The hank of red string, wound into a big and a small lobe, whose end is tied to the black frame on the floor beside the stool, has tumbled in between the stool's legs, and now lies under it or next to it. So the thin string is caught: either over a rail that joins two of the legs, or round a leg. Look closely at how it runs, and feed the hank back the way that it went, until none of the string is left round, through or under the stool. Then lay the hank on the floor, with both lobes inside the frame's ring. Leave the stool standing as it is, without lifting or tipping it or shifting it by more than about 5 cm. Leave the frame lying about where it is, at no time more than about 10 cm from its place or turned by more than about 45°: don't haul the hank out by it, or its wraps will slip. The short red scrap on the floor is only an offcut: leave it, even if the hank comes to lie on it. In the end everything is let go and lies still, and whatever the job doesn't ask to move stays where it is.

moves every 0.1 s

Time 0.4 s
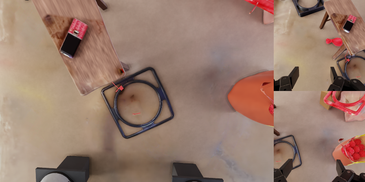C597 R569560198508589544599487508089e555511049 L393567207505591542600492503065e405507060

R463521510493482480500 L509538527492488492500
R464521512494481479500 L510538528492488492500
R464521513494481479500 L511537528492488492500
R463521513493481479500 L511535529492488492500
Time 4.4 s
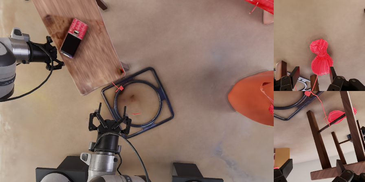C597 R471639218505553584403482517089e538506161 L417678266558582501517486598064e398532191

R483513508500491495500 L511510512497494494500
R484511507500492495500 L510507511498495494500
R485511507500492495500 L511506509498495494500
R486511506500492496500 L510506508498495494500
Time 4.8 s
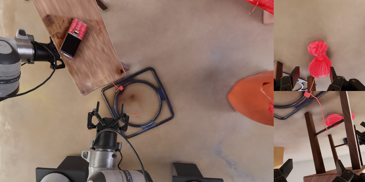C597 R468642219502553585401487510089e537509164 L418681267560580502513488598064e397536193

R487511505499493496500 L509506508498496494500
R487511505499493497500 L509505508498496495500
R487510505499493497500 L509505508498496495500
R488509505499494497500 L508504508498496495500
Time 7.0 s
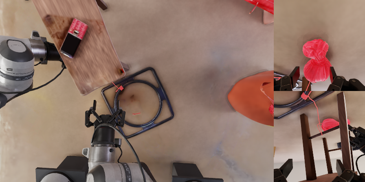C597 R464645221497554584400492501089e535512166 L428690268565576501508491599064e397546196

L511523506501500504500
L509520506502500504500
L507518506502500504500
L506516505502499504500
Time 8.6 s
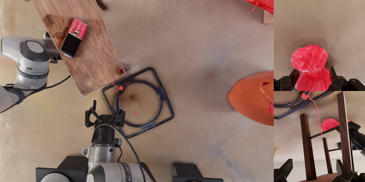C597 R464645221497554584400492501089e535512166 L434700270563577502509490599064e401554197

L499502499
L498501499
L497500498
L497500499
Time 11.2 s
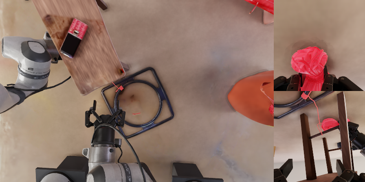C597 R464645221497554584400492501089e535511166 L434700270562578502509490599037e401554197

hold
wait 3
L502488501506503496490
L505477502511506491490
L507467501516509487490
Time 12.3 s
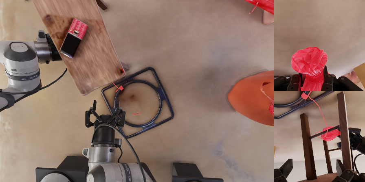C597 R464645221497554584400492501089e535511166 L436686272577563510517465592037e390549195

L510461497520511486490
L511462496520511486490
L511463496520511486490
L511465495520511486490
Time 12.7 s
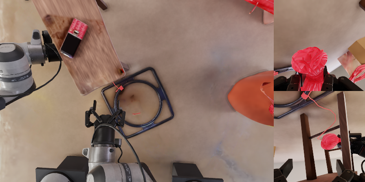C597 R464645221497554584400492501089e535511166 L439675271587548511520445581037e383546193

L511467495520511486490
L512470493520511486490
L513472492520511486490
L514477489520511486490
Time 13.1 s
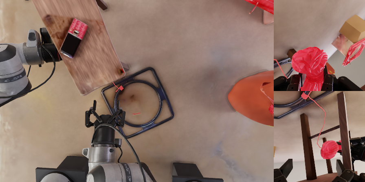C597 R464645221497554584400492501089e535511166 L443664269594533510518428567037e378546192

L515481487520511486490
L516486484520511487490
L516489483520511487490
L517492482521512487490
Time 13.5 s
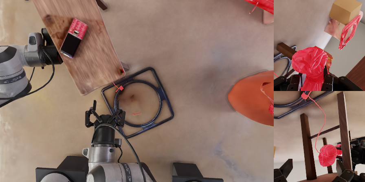C597 R464645221497554584400492501089e535511166 L447657264598518505513414549037e375548191

L518493482521512487490
L519496483522512488490
L520498483522512489490
L514502489516508492490
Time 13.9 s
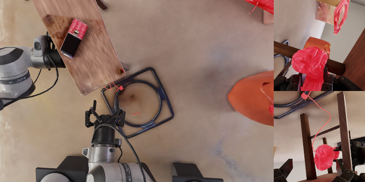C597 R464645221497554584400492501089e535511166 L453654258600506496507405529037e373552191

L513504491515507493490
L512505491515507494490
L512505491514508495490
L509506494511506496490
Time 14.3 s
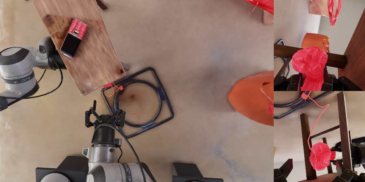C597 R464645221497554584400492501089e535511166 L457652255599502490503401516037e374555192

L508507496509505497490
L508508496509505497490
L508509496509505498490
L509510496509505498490
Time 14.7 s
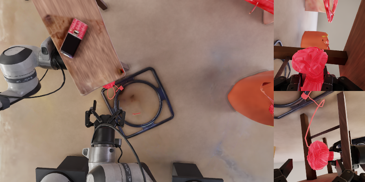C597 R464645221497554584400492501089e535511166 L459652253599500487501400508037e374556192

L509510496509505498490
L510510496509505498490
L508510497506504499490
L506510499504503500490
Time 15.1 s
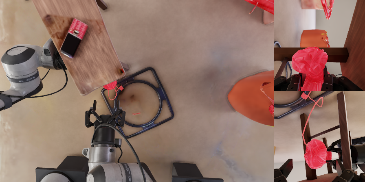C597 R464645221497554584400492501089e535511166 L461652252599499485499400502037e374557192

L504510500503503500490
L503510501502503500490
L502510501502503500490
L502510500
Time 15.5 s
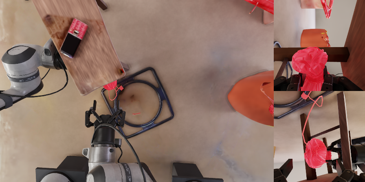C597 R464645221497554584400492501089e535511166 L461653252599499483499400500037e375558192

L503509501
L502507501
L501503501
hold
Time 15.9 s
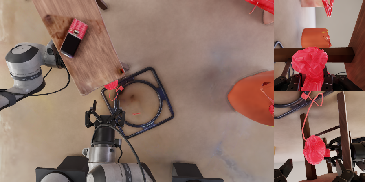C597 R464645221497554584400492501089e535511166 L462655252598499482499400499037e375561193

hold
hold
hold
hold
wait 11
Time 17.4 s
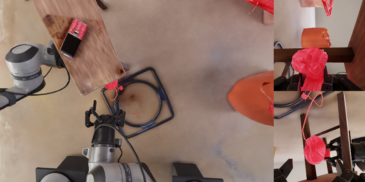C597 R464645221497554584400492501089e535511166 L462655252598499482499400499037e375561193

hold
hold
hold
hold
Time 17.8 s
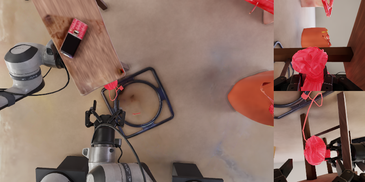C597 R464645221497554584400492502089e535512166 L462654252598499482499400499037e375560193

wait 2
R502508513500499499500
R504515526500498498500
R503518531500497497500
R500522537500497497500
R496525536500497498500
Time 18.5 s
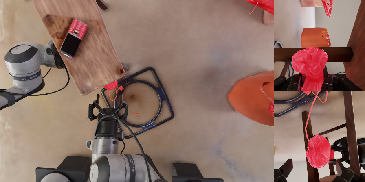C597 R467648228497554584400493502089e536514168 L462654252598499482499400499036e375560193

R493525533499497498500
R492521525499497498500
R492519522500497498500
R492517520500497499500
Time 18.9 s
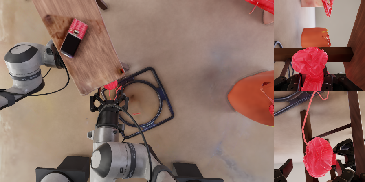C597 R467652234498555584400493502089e536518172 L462654252598499482499400499036e375560193

R492516519500496499500
R493514518500497499500
R493513516501497498500
R493512515501497498500
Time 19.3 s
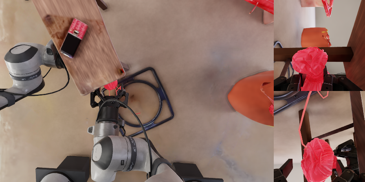C597 R467655238498555584400493502089e536521174 L462654252598499482499400499036e375560193

R493512515501497498500
R493513515501497498500
R493511513501496499500
R493510510501496499500
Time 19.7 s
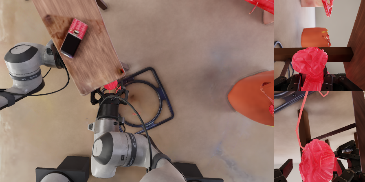C597 R466656240497555584400493501089e536522175 L462654252598499482499400499036e375560193

R494508507501497498500
R494507506501497498500
R494506506501497498500
R494506506501497498500
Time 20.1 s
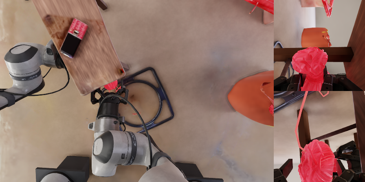C597 R466657241497555584400494501089e536523176 L462655252598499482499400499036e375560193

R494505505
R495504503
R497502501
R498500500
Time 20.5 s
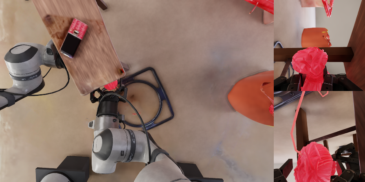C597 R465658242496554584400495499089e535525176 L462655252598499482499400499036e375560193

hold
hold
R501499500500500501460
R501499500500500501460
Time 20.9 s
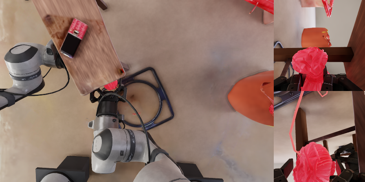C597 R465658242496554584400495498081e535525176 L462655252598499482499400499036e375560193

R501499501500500500460
R501499501500500501460
R501499501500500501460
R502499501500501500460
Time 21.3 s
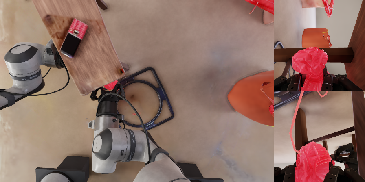C597 R464659242495554584400495498054e535525176 L462655252598500482500400499036e375560193

R502499501500501500460
R502499501500501500460
R502499501500501500460
R502499501
R502499501
R502499501
R502499501
R502499501
R502499501
R502499501
R502499500
hold
L500500498
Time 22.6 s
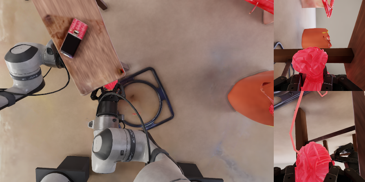C597 R465658242496554584400494498054e535525176 L462655252598500482500400499036e375560193

L499500498
L499500498500500500524
L499500498500500500524
L498500498500500500524
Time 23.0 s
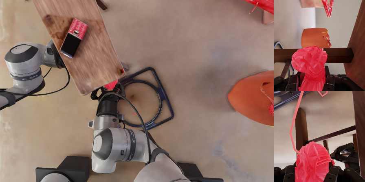C597 R465658242496554584400495499054e535525176 L462654252598499482499400499048e375560193

R501500499 L498501499500500500517
R499499497 L482502503500499501508
R498499496 L467502507
R497499496 L466501508
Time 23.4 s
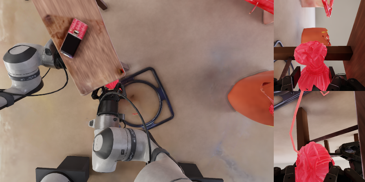C597 R466659243497554584400495499054e535525176 L459655252598499482499400500061e374560192

R500499481 L461500508501498501500
R504498467 L461501507501497501500
R507497455 L460501506500497501500
R512497451 L458502503501495501500
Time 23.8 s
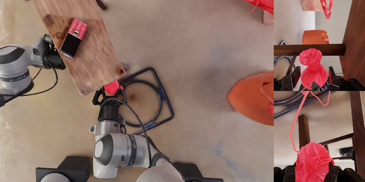C597 R466660234496556582400495499054e534523175 L447655253599499486499400500061e370561190

R515497450 L456502502501493501500
R516498450502500500490 L455502500501491501500
R512496465 L468500498502493501500
R515502470 L468499496502492501500
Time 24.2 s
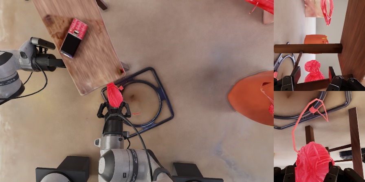C597 R470662221496557582400496498054e532521173 L435656253600499493499400502061e364560187

R518508473502501501490 L468498496502491501500
R522516469501501500490 L463498497503489501500
R516513476 L471498498503491501500
R516519479 L482497499503494501500
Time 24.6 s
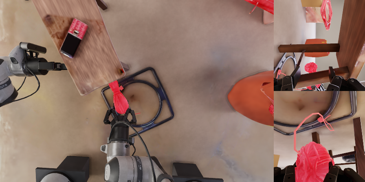C597 R476665213498558581400496500054e531521172 L426657252600499501499400502061e359559184

R516525481501499501490 L493497500502496501500
R519533479 L500497502502498501500
R513528484 L502497502503498501500
R513531483501499501490 L501498503503498501500
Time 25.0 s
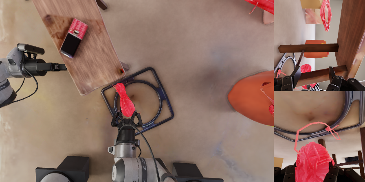C597 R483672208499559581400497500054e530524174 L425656252600498502498400501061e358558184

R513533482500499501490 L501499502502499502500
R515537480 L500500502
R516539479 L500502502
R515538480500498502490 L500503502
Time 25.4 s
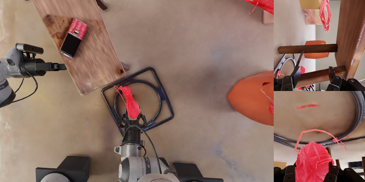C597 R490681203500560580400498501054e528530176 L425655252600499503499400500061e358556184

R512535482 L500504501
R508528486501498502490 L500503500
R505524490501498502490 L500502500
R501521492502498502490
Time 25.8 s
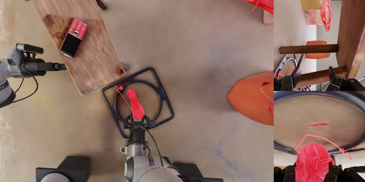C597 R495688199500561579400499501054e526536179 L425656252600500503500400500061e358556184

R499519494502498502490
R498517496502498502490
R497517496501498502490
R497516497501498503490
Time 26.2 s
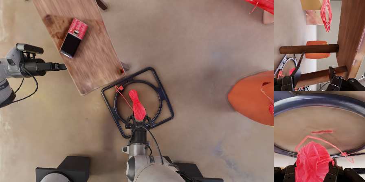C597 R497691198500561579400499501054e525539179 L425656252600500503500400500061e358556184

R497516496501498503490
R497516496502498503490
R496514496502498502490
R494512497502498502490
